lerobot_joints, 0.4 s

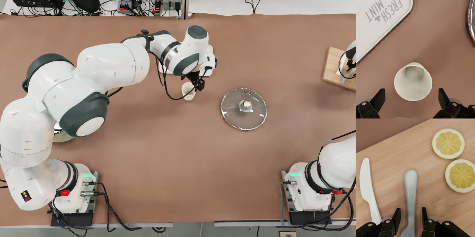R joints -16 38 -17 -109 16 159 5, 565 -915 34, 16 -19 -97, -75 -66 0, 39. L joints -57 35 7 -94 -5 128 -3, 433 -2 121, 0 0 -100, -72 -70 0, 89. Camera -93 68 1033, 36 -1 -93, -1 -100 1
{"right_j1.pos": -16.3, "right_j2.pos": 38.5, "right_j3.pos": -17.4, "right_j4.pos": -109.4, "right_j5.pos": 16.3, "right_j6.pos": 159.4, "right_j7.pos": 5.3, "right_grip.pos": 43, "left_j1.pos": -57.5, "left_j2.pos": 34.9, "left_j3.pos": 7.3, "left_j4.pos": -93.8, "left_j5.pos": -4.5, "left_j6.pos": 127.7, "left_j7.pos": -2.8, "left_grip.pos": 99}

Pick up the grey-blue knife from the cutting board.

{"right_j1.pos": -16.1, "right_j2.pos": 38.4, "right_j3.pos": -17.5, "right_j4.pos": -109.3, "right_j5.pos": 16.4, "right_j6.pos": 159.4, "right_j7.pos": 5.8, "right_grip.pos": 43, "left_j1.pos": -57.5, "left_j2.pos": 34.9, "left_j3.pos": 7.3, "left_j4.pos": -93.8, "left_j5.pos": -4.5, "left_j6.pos": 127.7, "left_j7.pos": -2.8, "left_grip.pos": 100}
